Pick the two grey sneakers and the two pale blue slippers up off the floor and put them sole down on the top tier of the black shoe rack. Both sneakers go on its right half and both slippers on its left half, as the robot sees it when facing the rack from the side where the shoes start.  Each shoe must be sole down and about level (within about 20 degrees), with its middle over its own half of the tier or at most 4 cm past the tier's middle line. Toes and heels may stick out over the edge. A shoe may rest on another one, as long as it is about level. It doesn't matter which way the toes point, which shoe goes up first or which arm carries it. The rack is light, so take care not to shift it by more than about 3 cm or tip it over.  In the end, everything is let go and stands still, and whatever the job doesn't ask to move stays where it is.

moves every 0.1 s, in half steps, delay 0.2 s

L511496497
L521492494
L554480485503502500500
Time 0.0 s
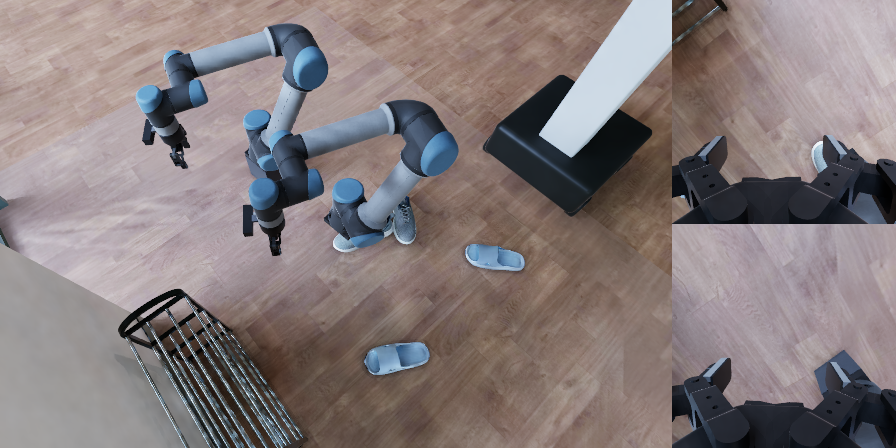C563 R364786462504600500492500600085 L452784377499600500492500600085

L584468475
L623452464506504500500
L654440456508504500500
L677432454510502502500
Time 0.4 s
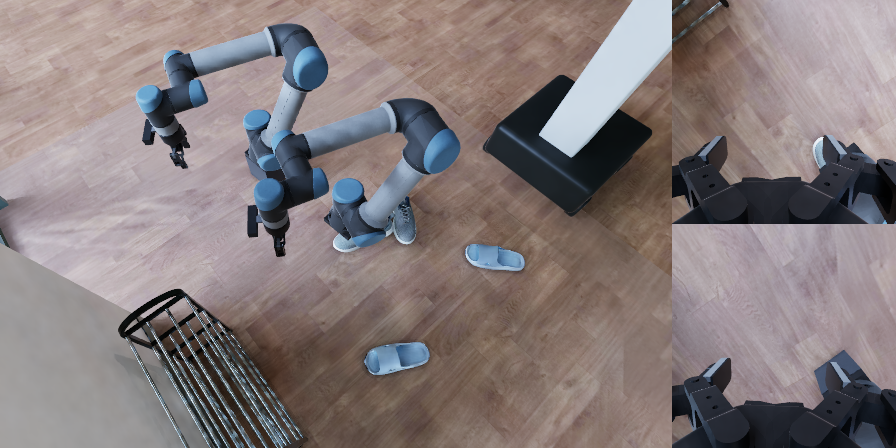C563 R364786462504600500492500600085 L457782375499600501492499600085

L692426453511502500500
L701424456510500502500
L705422457510500502500
L708422463510500502500
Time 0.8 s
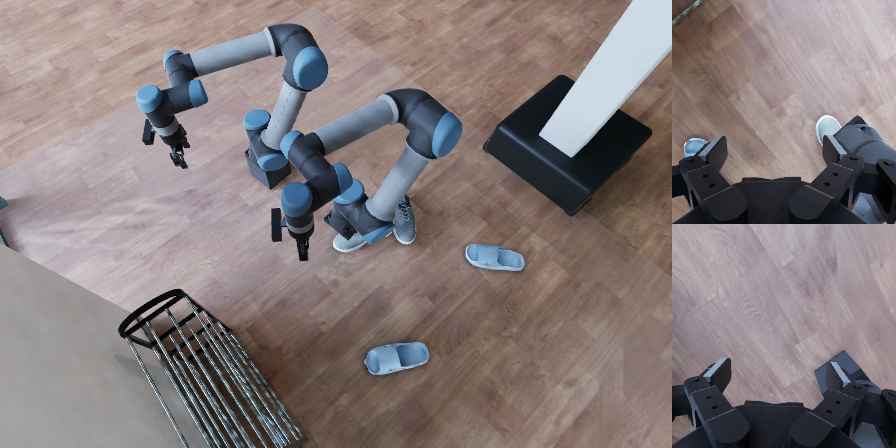C563 R364786462504600500492500600085 L477774369499600504493496600085

L709424468510498502500
L710426475510498502500
L711428482508498503500
L712430492507498504500
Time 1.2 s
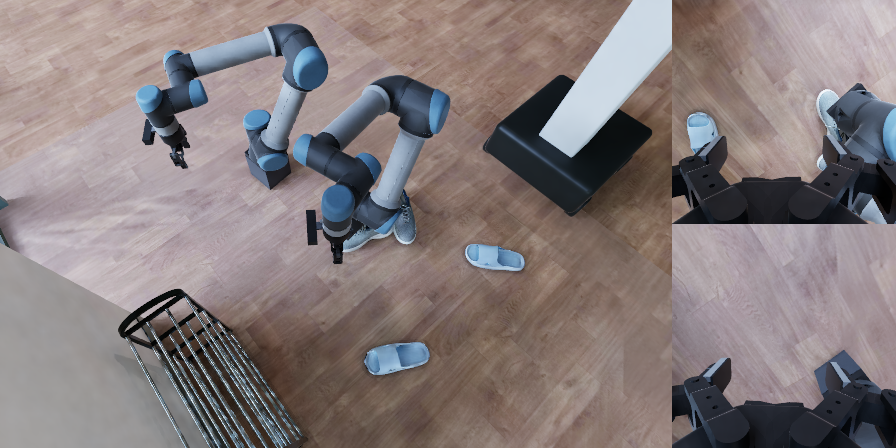C563 R364786462504600500492500600085 L501764364498600508493492599085

L714430499506498503500
L715434512
L716436519503498503500
L716440530500500503500
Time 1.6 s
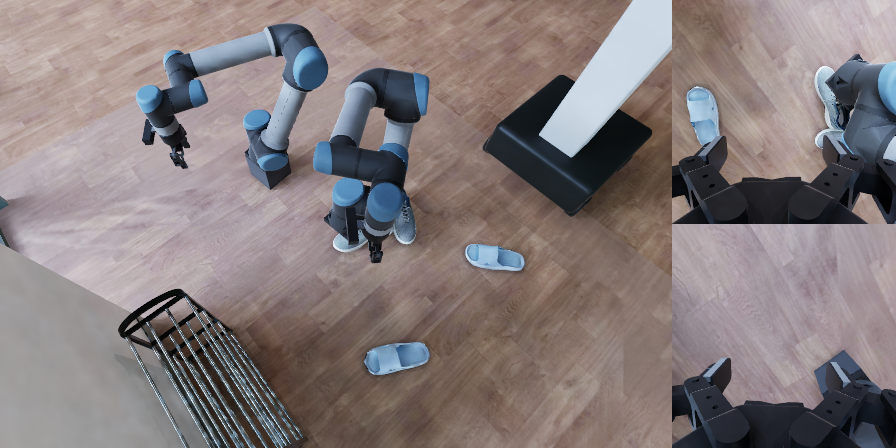C563 R364786462504600500492500600085 L527756362497599511493489599085

L715442538497500503500
L714444551494500503500
L711446560491498503500
L703452569489498503500
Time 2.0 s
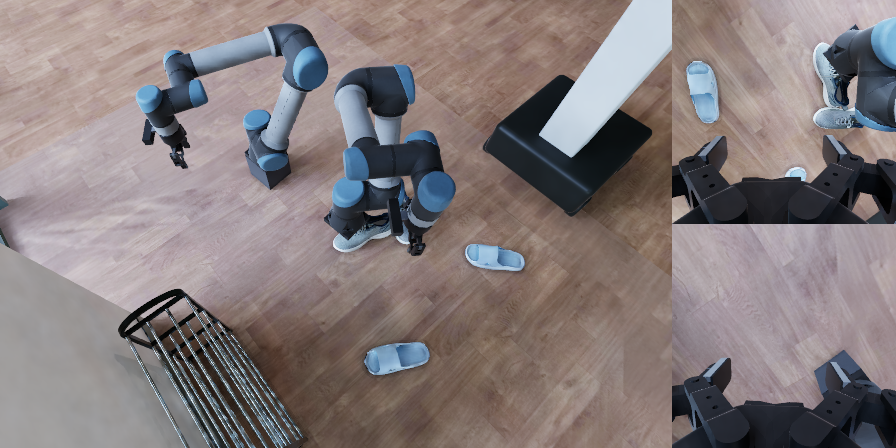C563 R364786462504600500492500600085 L552748364496599510493489599085

L696456573487498501500
L671462573487498501500
L650468568486498500500
L612476554489498500500
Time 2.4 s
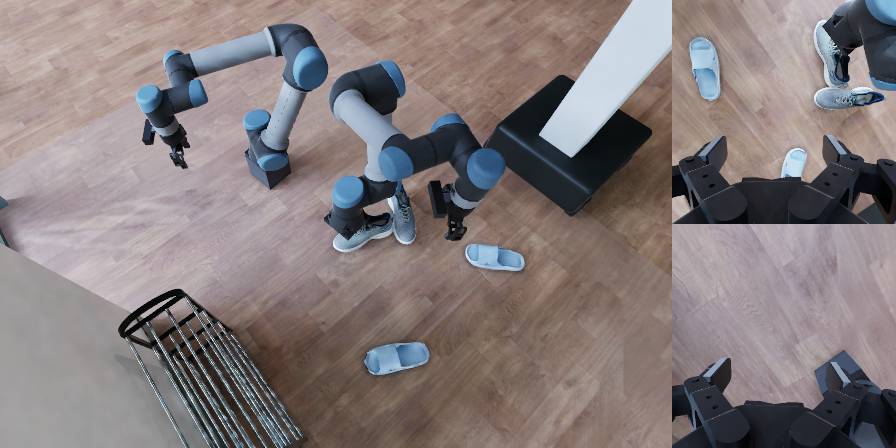C563 R364786462504600500492500600085 L577742372495600506492494599085

L584484542492500500500
L553490527494500500500
L532496516
L517498509
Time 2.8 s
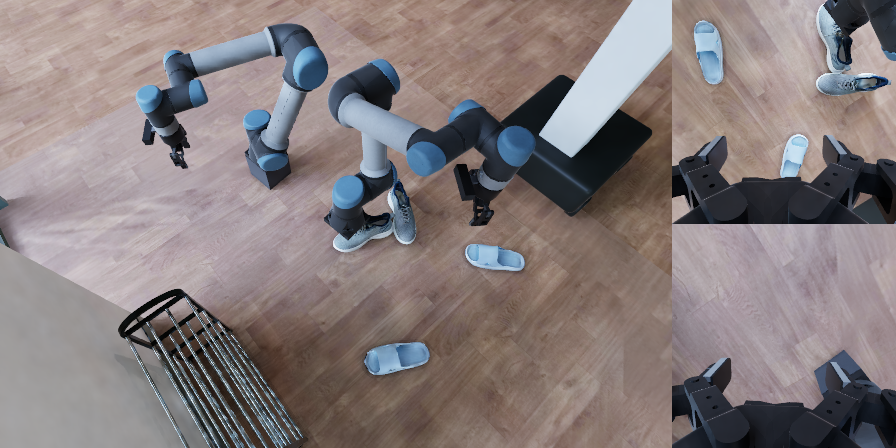C563 R364786462504600500492500600085 L592738378495600501491499600085

L508500503
L504502502
hold
hold
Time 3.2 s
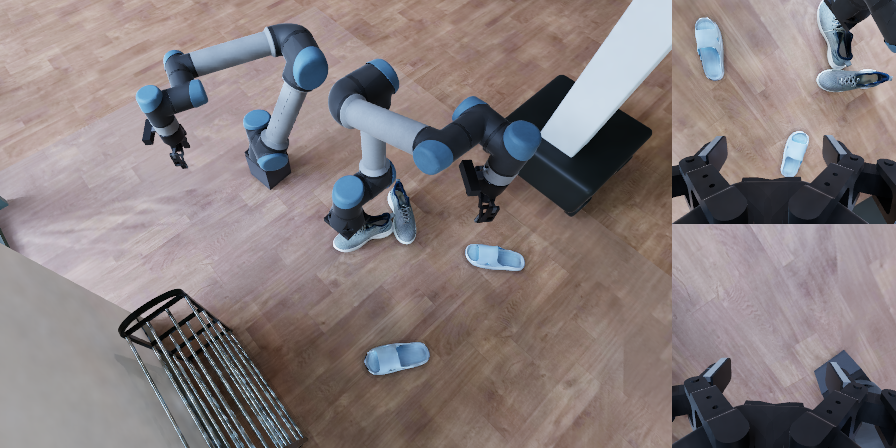C563 R364786462504600500492500600085 L595738380495600500492500600085

hold
L503512506500498503500
L504524513501494504500
L509554533504488507500
L513580551505480511500
L515616577508470517500
L517642599508462520500
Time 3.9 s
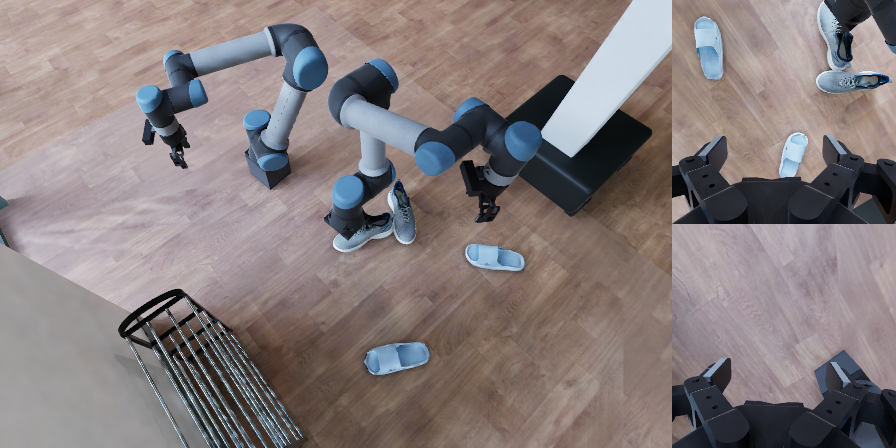C563 R364786462504600500492500600085 L595740381494600500489499599085

L515662615508456523500
L514674625508452523500
L512682629506450524500
L512686629506450524500
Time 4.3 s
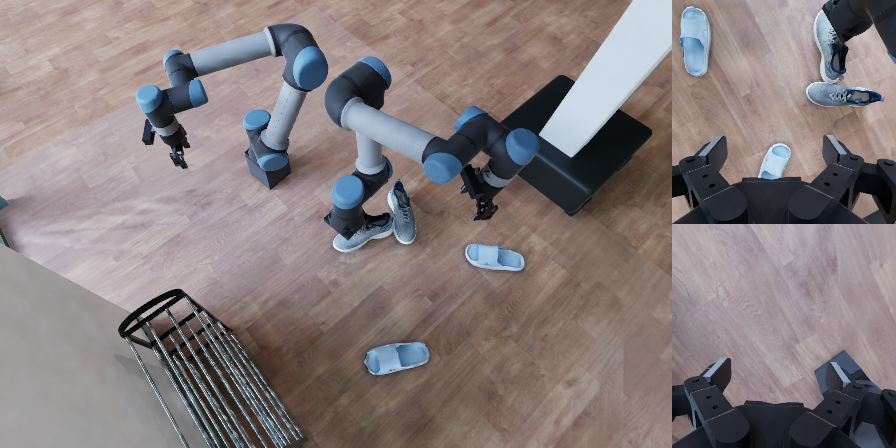C563 R364786462504600500492500600085 L598756392486599502476495597085

L511688628506452524500
L511692625506454524500
L509694621508458526500
L510696618506460527500
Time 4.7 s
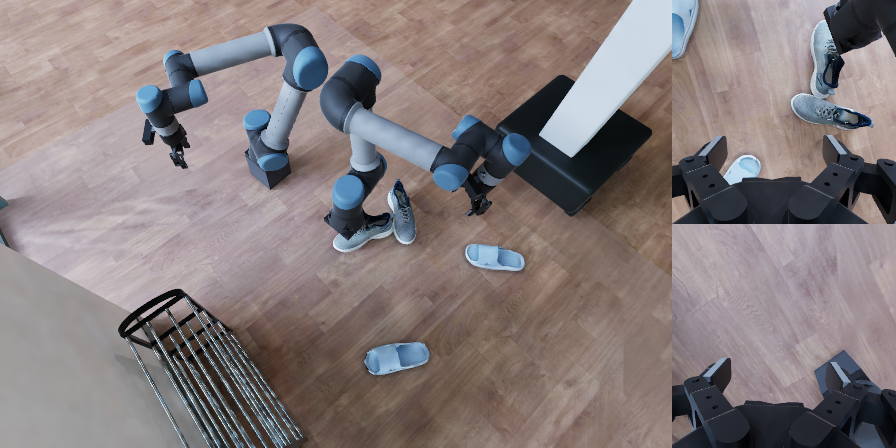C563 R364786462504600500492500600085 L600778407476597500457489590085

L505698616506462527500
L504698615505464526500
L498698617505462526500
L492696620502460526500
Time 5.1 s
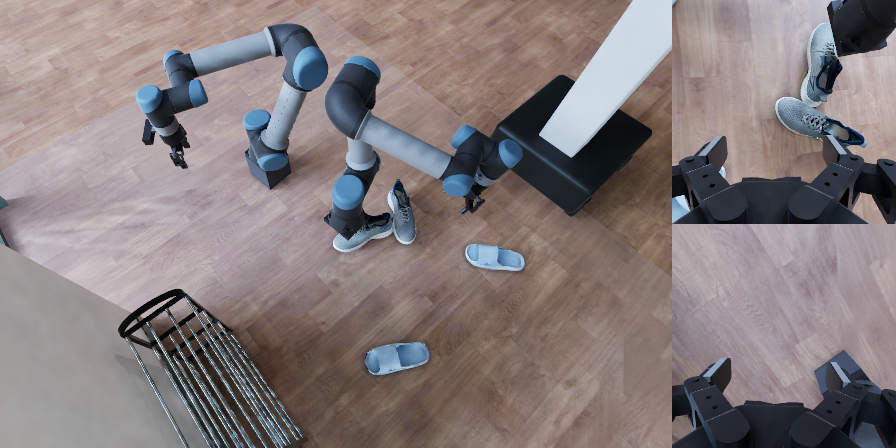C563 R364786462504600500492500600085 L602801421466594498444482581085

L482690627499454525500
L472684634498448524500
L454666643491434520500
L438652653488424517500
